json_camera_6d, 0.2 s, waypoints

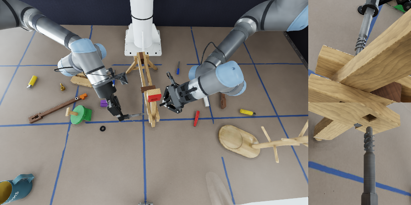R -147 65 572, 34 86 38, 17 34 -92, 18. L 39 9 603, -62 31 72, -38 -92 8, 0. Camera 703, 5 -41 -91
{"right": {"position": [-0.147, 0.065, 0.572], "rotation": [0.923, -0.383, 0.033, 0.174, 0.340, -0.924], "gripper": 0.018}, "left": {"position": [0.039, 0.009, 0.603], "rotation": [-0.685, 0.221, -0.694, -0.377, -0.923, 0.077], "gripper": 0.000}}

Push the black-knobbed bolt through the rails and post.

{"right": {"position": [-0.147, 0.065, 0.572], "rotation": [0.923, -0.383, 0.033, 0.174, 0.339, -0.924], "gripper": 0.000}, "left": {"position": [0.033, 0.009, 0.605], "rotation": [-0.685, 0.221, -0.694, -0.374, -0.924, 0.075], "gripper": 0.000}}
